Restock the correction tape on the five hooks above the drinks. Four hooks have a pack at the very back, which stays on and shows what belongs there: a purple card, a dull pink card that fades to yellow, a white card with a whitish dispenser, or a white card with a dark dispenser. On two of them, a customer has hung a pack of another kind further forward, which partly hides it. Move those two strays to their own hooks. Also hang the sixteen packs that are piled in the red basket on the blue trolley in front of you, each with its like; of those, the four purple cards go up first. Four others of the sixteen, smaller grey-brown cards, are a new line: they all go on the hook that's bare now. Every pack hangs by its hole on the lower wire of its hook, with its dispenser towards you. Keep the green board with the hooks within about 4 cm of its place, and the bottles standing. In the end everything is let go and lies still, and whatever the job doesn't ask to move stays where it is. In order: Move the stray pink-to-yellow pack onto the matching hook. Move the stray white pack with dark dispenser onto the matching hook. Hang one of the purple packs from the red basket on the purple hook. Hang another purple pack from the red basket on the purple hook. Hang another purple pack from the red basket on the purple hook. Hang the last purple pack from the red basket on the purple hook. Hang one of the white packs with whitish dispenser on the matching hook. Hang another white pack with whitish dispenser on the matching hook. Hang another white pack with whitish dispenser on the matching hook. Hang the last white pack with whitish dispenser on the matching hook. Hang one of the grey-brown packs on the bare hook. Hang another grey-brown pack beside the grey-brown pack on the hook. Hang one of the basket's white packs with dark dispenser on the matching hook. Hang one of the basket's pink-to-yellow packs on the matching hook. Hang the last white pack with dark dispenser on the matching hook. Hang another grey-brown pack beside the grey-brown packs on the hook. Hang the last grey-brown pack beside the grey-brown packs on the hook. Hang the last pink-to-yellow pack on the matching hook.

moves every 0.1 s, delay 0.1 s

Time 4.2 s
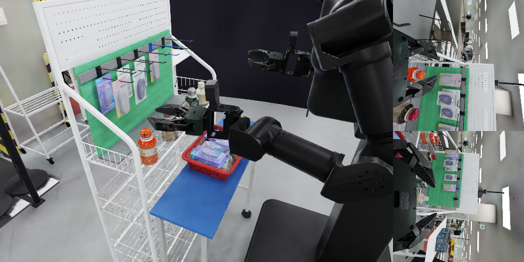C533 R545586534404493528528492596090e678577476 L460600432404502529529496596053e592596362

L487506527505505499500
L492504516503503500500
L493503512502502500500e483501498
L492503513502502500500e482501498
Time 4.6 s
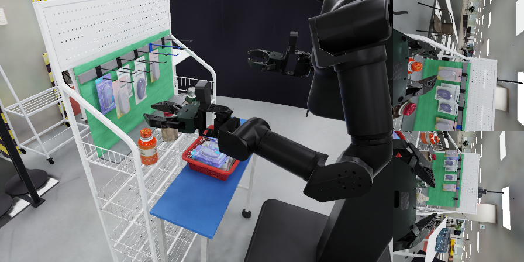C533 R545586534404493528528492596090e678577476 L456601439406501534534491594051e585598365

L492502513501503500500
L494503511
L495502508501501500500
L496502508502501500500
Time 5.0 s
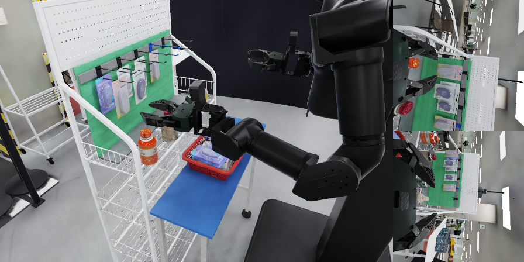C533 R545586534404493528528492596090e678577476 L452602444407500537537489592051e579599365

L496502507e490500499
L496501507501502499500e488499497
L496501507
L497501505
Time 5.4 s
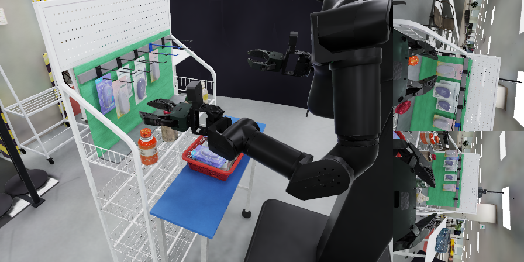C533 R545586534404493528528492596090e678577476 L451603447408500538538487592051e576599366

L499502503
L500502502
hold
hold
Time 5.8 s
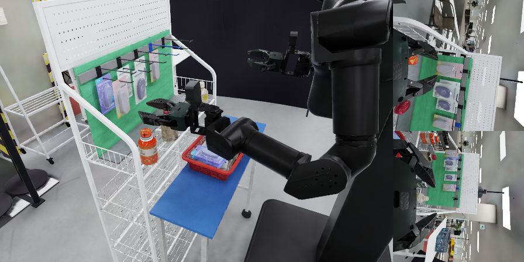C533 R545586534404493528528492596090e678577476 L450603448408500539538487591051e575599366

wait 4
L487499507501500501500
L475498512
L480497509501500502500
L483498508
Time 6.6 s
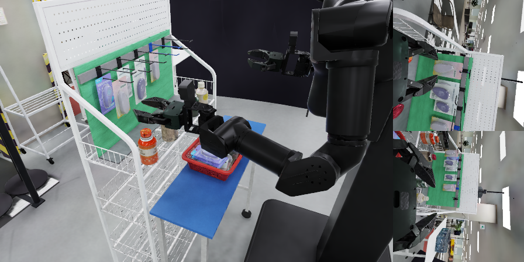C533 R545586534404493528528492596090e678577476 L445602451408498539539487591051e570600370

L483500508e481500507
L482497508501500501500e479499506
L490499504
L492501504
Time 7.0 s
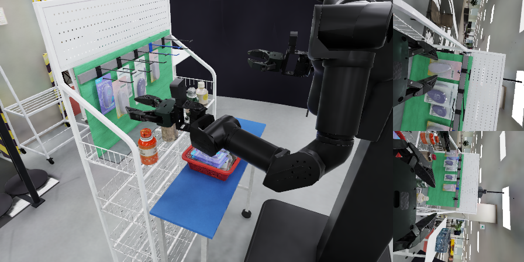C533 R545586534404493528528492596090e678577476 L438602454408497539539487591051e564600373

L491500503
L491498503
L495500502
L496501502e491497497
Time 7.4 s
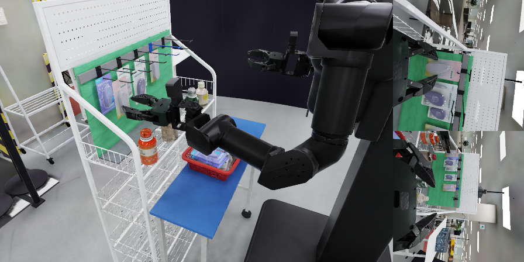C533 R545586534404493528528492596090e678577476 L435602455408497539539487591051e561600375

L495501502e489497497
L493499502
L493499503
L495499501
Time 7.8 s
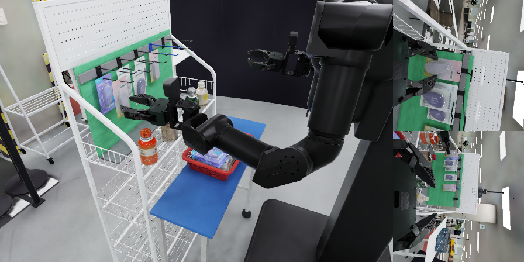C533 R545586534404493528528492596090e678577476 L433602456408497539539487591051e558600375

L498500501500499500467
L500501500500499500467
L500500500500500500475
L500500499500500500486
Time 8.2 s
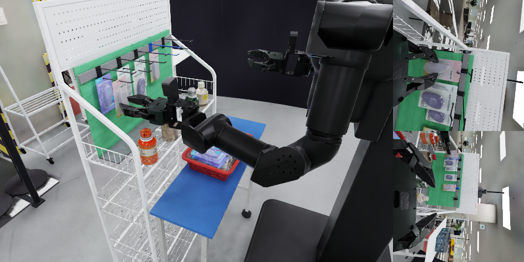C533 R545586534404493528528492596090e678577476 L432602457408497539539487591033e558600376

L500500499500500500486
L500500499500500500486
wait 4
L509499496
L519498492
L523499490
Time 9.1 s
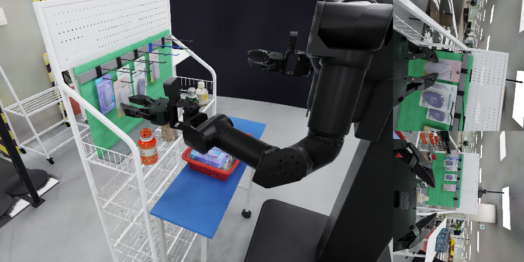C533 R545586534404493528528492596090e678577476 L435602455408497539539487591033e559600374

L523499490
L517497492
L512496495
L510494495
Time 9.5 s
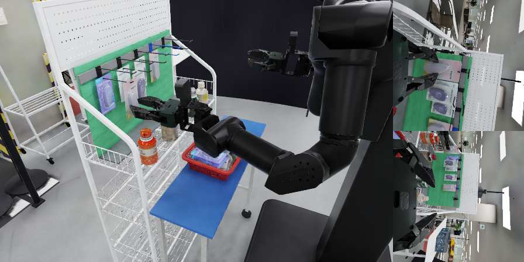C533 R545586534404493528528492596090e678577476 L443601452408497539539487591033e565599368

L511495495
L522496500500501500490
L532498505500502500490
L533499508500503499490
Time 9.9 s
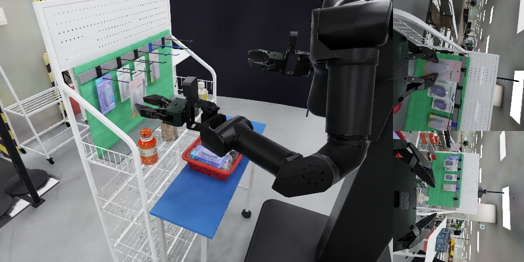C533 R545586534404493528528492596090e678577476 L449599451408497539539487591033e569598365

L525498518500504499490
L519498529499505499490
L518499535499506499490
L517497535500506500490
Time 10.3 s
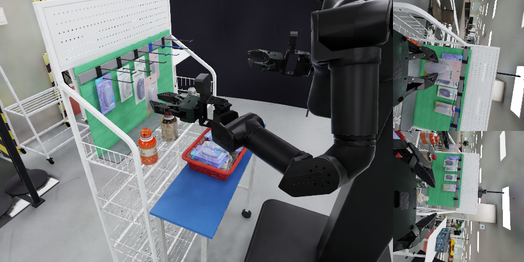C533 R545586534404493528528492596090e678577476 L458600457410499544544487589033e573598364

L517498534500506499490
L517499535499506499490
L516498535499505499490
L516497535500505499490
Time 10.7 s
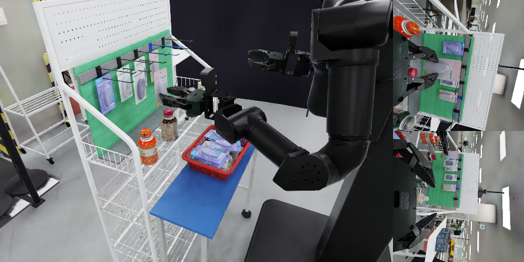C533 R545586534404493528528492596090e678577476 L466600473414501552551487585033e571600369

L517497535500505499490
L517498534500503499490
L517499534499502499490
L517500535499502498490e490503519
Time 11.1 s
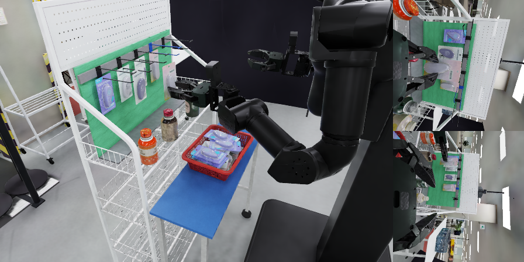C533 R545586534404493528528492596090e678577476 L473599486417502556555487582033e570602376

L516499535e488502519
L517498536499501499490
L518499536
L517499535499501499490
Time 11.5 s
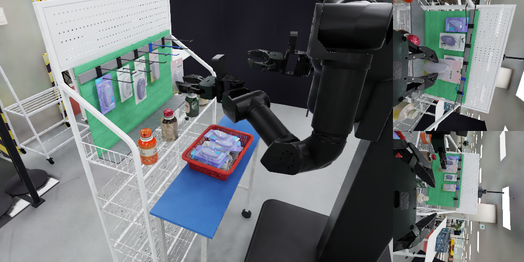C533 R545586534404493528528492596090e678577476 L479599500418505557556486582033e567603384

L516500533498501498490e485499521
L514499529e481498518
L510497522
L502500519
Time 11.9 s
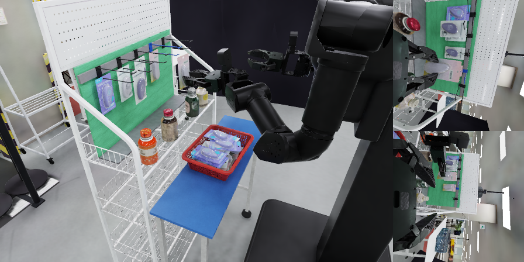C533 R545586534404493528528492596090e678577476 L485599511418508557556487582033e563603392

L495499516500500499490e481496512
L493498515e476494510
L495496512
L497499510
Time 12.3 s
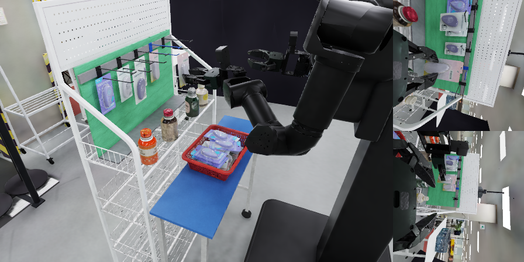C533 R545586534404493528528492596090e678577476 L484599517419509557556486582033e558602397

L497499509
L497498508e481494504
L497498508e478493503
L496497508
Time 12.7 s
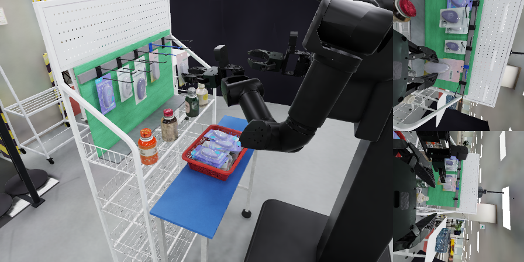C533 R545586534404493528528492596090e678577476 L482599520419509557556485582033e554600399

L499499507
L500499503
Le492497499
Le492497499
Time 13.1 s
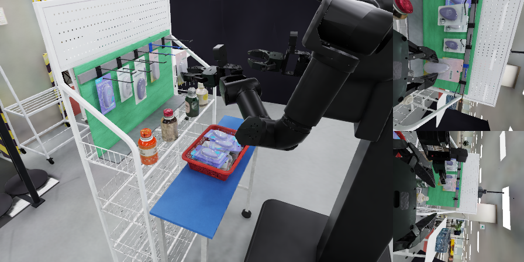C533 R545586534404493528528492596090e678577476 L482599522419509557556486582033e551599400

L499498501
hold
hold
hold
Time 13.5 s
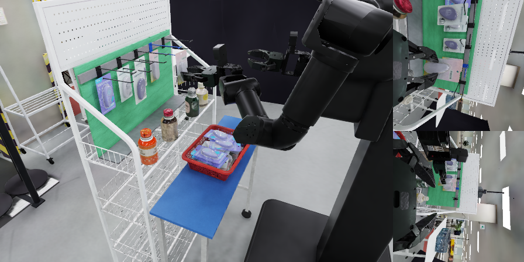C533 R545586534404493528528492596090e678577476 L482599522419508558556486582033e549599400

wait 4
L499500501
L498501502
L497501503
L497500504e486494501
L496500504e484493501
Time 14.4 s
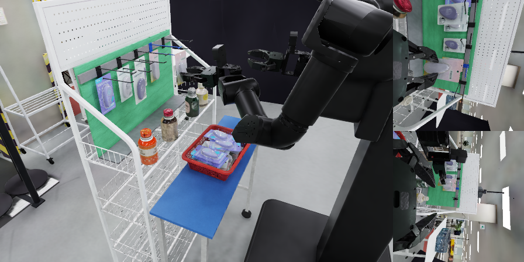C533 R545586534404493528528492596090e678577476 L481600523419509557556486582033e548598401

L495499503
L496502503
L495503503
L496502503e490495502
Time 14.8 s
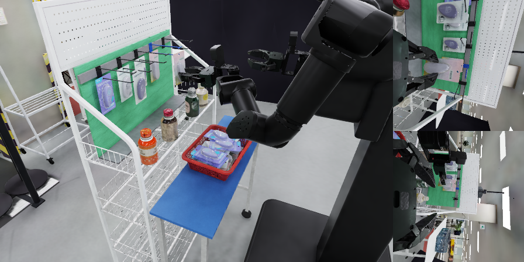C533 R545586534404493528528492596090e678577476 L479600524419509557556486582033e544597401

L498500502e490495500
hold
hold
hold
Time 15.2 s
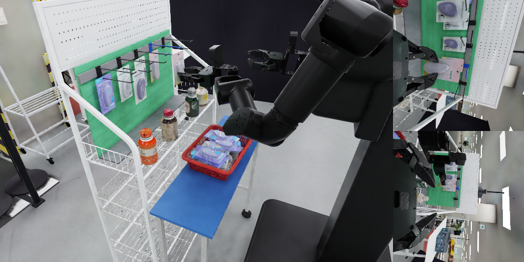C533 R545586534404493528528492596090e678577476 L478600525419508558556486582033e542595402

hold
L496502502499500499490
L491504504
L482502508
L476501510
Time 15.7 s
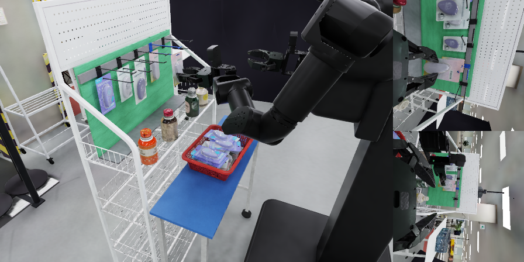C533 R545586534404493528528492596090e678577476 L477601525419510558556487582033e541595403

L474499510e485489513
L478500509e484488511
L482499508
L491500505
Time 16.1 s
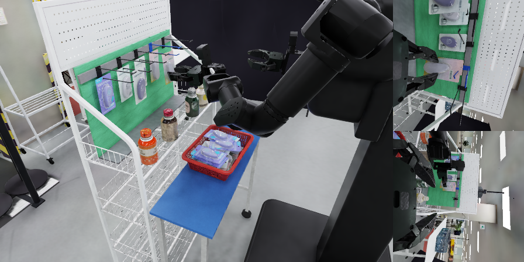C533 R545586534404493528528492596090e678577476 L466601529419510557556486582033e536591408

L493500504
L492500504
L491500504e491492504
L492500503e489492504
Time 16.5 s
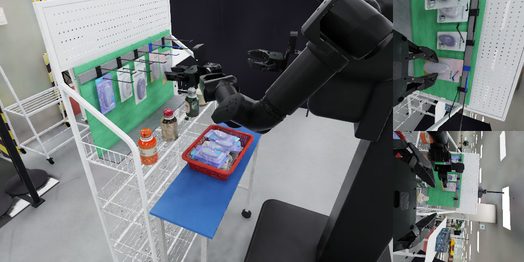C533 R545586534404493528528492596090e678577476 L463602531419510557556486582033e535590410

L493499503
L494500503
L494500504
L496500503
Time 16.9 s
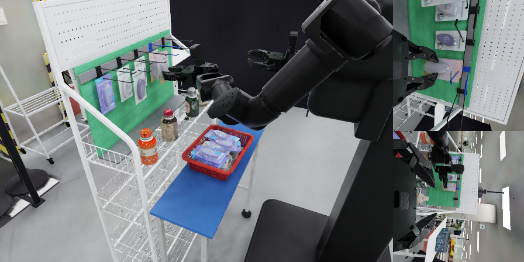C533 R545586534404493528528492596090e678577476 L460602532419510557556487582033e532587411

L498500501500500500518e494495501
L500499501500500500518e494496500
L500499501500501501516
L500501500500501500507
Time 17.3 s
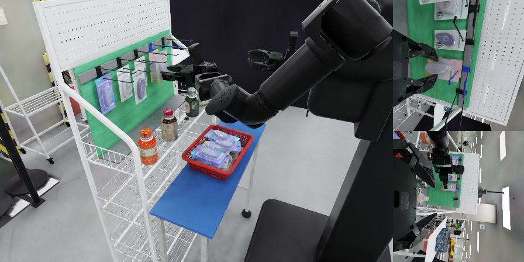C533 R545586534404493528528492596090e678577476 L460602533419510557556486582044e531586412

hold
hold
hold
hold
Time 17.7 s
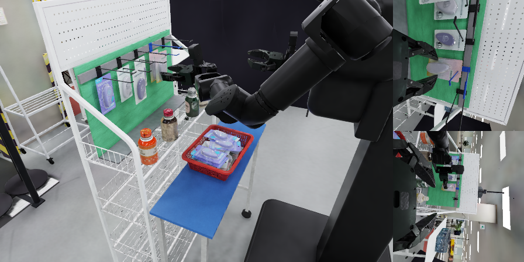C533 R545586534404493528528492596090e678577476 L459602533419510558556487581050e531586412

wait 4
L510500493
L520500486
L529502483500500501500
L532500483
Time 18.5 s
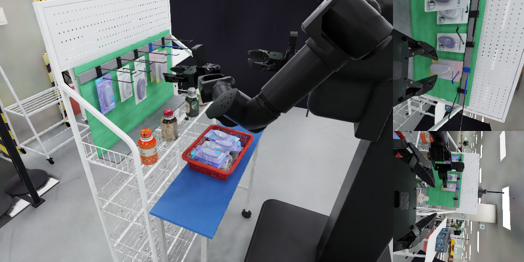C533 R545586534404493528528492596090e678577476 L464602529419509557556487582050e531588407

L531501484499500500500
L521499476497498502500
L514497469496498504500
L509499469496498504500
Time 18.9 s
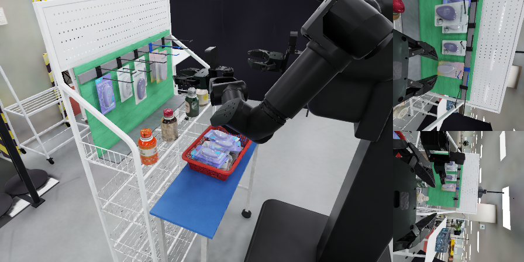C533 R545586534404493528528492596090e678577476 L474602520417509556555490583050e532590398

L502498470496498504500
L496498468495497505500
L491498467495496505500
L492498468495497505500
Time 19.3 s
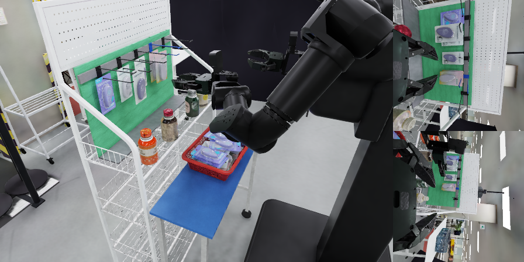C533 R545586534404493528528492596090e678577476 L473601506415507552552500586050e531588387

L491498466494496506500
L491498467494496505500
L492498469495497505500
L490498468495497505500
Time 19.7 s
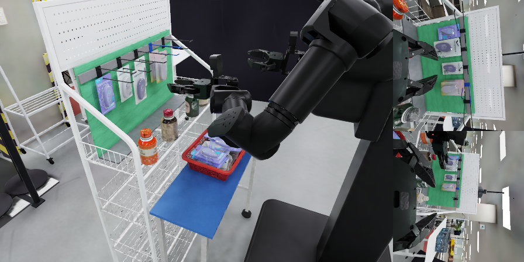C533 R545586534404493528528492596090e678577476 L470600493412505547547510588050e529586377

L491499470495497505500
L495498481497498503500e504498487
L495500486497498502500e505500490
L493499486497498502500
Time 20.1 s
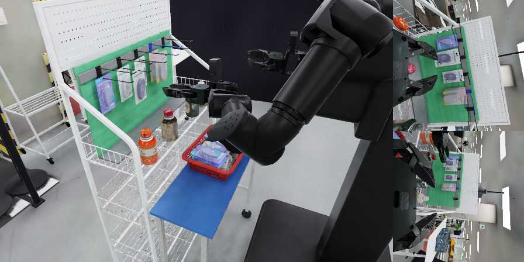C533 R545586534404493528528492596090e678577476 L467600483410502543543518588050e529583370

L491499485498498503500
L493498488498499503500
L494500491
L495499493499499501500
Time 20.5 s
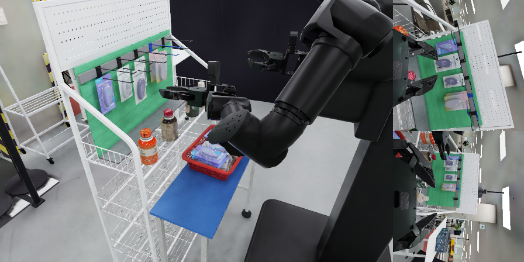C533 R545586534404493528528492596090e678577476 L464600478409501542541522589050e530582367

L496498494499498501500
L496498493
L496499493499499502500
L496499494
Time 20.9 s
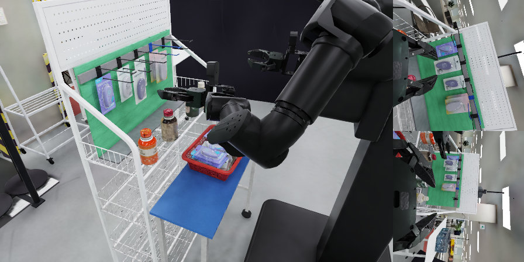C533 R545586534404493528528492596090e678577476 L462600475408500540539525589050e530581365

L498500496
L499500498
hold
hold
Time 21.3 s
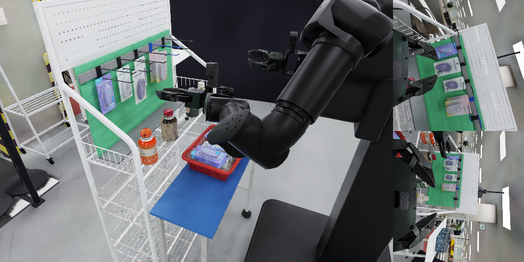C533 R545586534404493528528492596090e678577476 L462600474408500540538525589050e529580365

hold
L486499507
L474498512
L477496508
L481497506500499502500
L483499507
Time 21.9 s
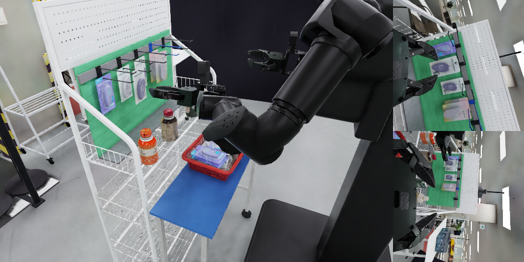C533 R545586534404493528528492596090e678577476 L454599477408499540539525589050e528581368

L482497507
L488497504
L491498503
L491499503
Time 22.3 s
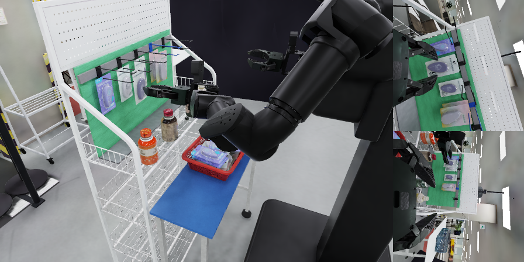C533 R545586534404493528528492596090e678577476 L449599480408499540538526589050e526581371

L490499504
L494499502
L494499502
L493499503
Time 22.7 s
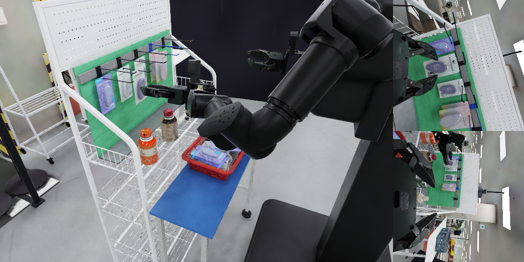C533 R545586534404493528528492596090e678577476 L447599481408499540538526589050e526581373

L492498503
L492499503
L495499502501500500472
L498499500501500500472
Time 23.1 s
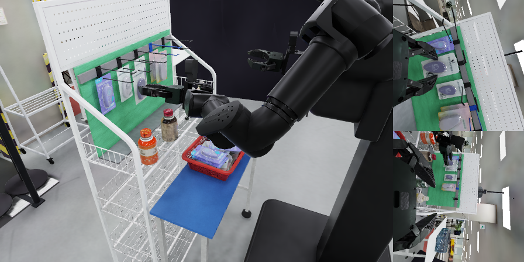C533 R545586534404493528528492596090e678577476 L444599482408499540538526589050e525581374

L499499500500500500478
L499500500500500500485
L499500500500500500485
L499500500500500500485
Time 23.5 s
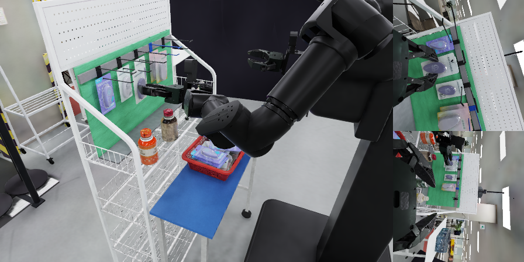C533 R545586534404493528528492596090e678577476 L444599482408498540539525589038e525581374

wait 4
L510499496
L519498492
L525499490
L526500491
L520499493
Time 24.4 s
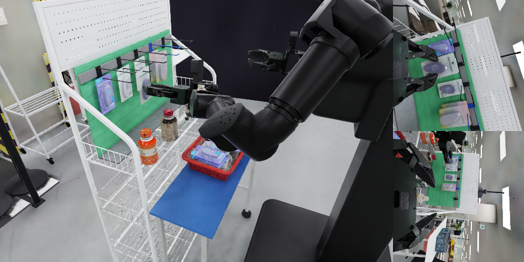C533 R545586534404493528528492596090e678577476 L449598479408498540538525589038e526580371

L514497496
L511495496
L512496495
L523497500499500499490
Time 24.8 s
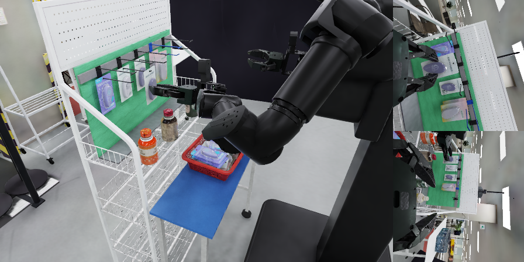C533 R545586534404493528528492596090e678577476 L456597476408498540538525589038e528580367

L533498505
L539498510499501498490
L531499519498501497490
L524499529497500496490e507517526
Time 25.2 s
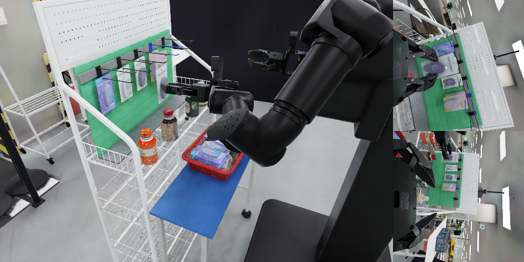C533 R545586534404493528528492596090e678577476 L467596479408501540538527588038e529582368

L519496530498500497490e508518529
L514497521499500498490
L504499517499500499490
L497499517499500499490
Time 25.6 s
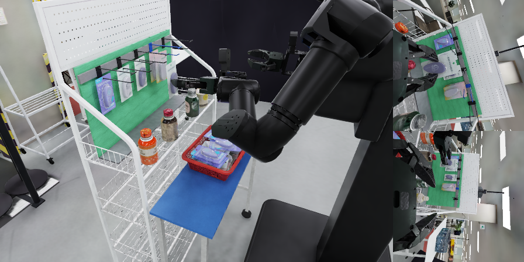C533 R545586534404493528528492596090e678577476 L474596489409506540540528587038e531587378

L495499515499499499490
L496498512e504506514
L497499509499500499490e505506510
L497501506
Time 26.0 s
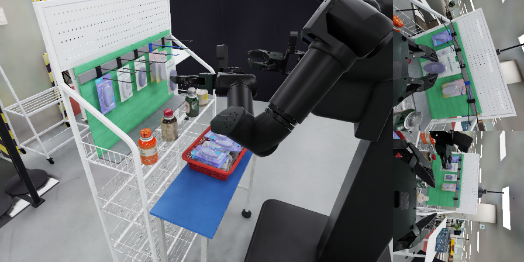C533 R545586534404493528528492596090e678577476 L473595495408508540540528587038e531588384

L497500506
L498500507
L498499507
L499499506499500500490
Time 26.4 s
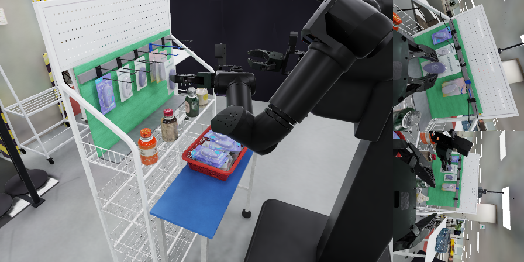C533 R545586534404493528528492596090e678577476 L472596497409509540540528587038e532589386

L499499503
hold
Le504503501
Le504503501
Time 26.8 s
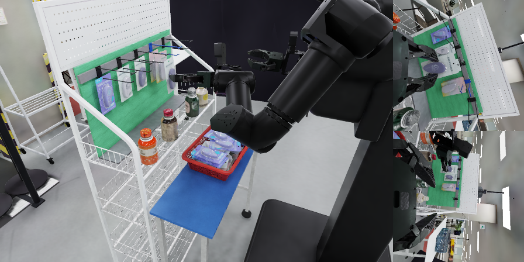C533 R545586534404493528528492596090e678577476 L472596499409509540541529587038e531589388

hold
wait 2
L498500501
L496501502
L495502503
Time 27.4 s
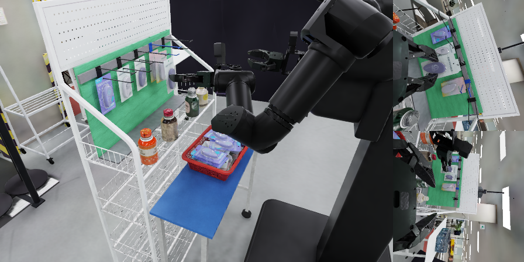C533 R545586534404493528528492596090e678577476 L471596499409510540541529587038e532590388

L495500502
L495500502
L495501502
L494502503
